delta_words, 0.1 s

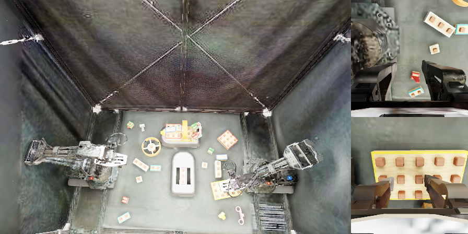R 308 1194 135, 0 100 -1, -99 0 -17, 52. L -309 1029 226, 0 100 -1, 100 0 -3, 41. Camera 1228, 0 90 44, 100 0 0

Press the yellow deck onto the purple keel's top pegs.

R down 6 tipaway 0 open 1 L right 0 tipaway 0 open 1
